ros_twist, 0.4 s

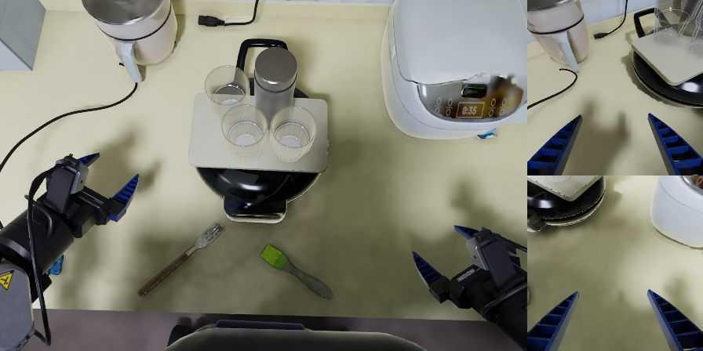R 237 -329 149, 62 33 -71, 52 -85 6, 88. L 362 273 147, 78 -36 -52, -44 -90 -4, 84. Camera 159 -8 842, 28 0 -96, 2 -100 1

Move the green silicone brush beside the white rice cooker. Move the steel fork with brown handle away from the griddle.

right_twist: {linear: {x: -0.045, y: 0.247, z: -0.112}, angular: {x: -0.22, y: 0.32, z: 0.44}}
right_gripper: {position: 0.078}
left_twist: {linear: {x: -0.195, y: -0.084, z: -0.102}, angular: {x: 0.38, y: 0.55, z: -0.41}}
left_gripper: {position: 0.061}
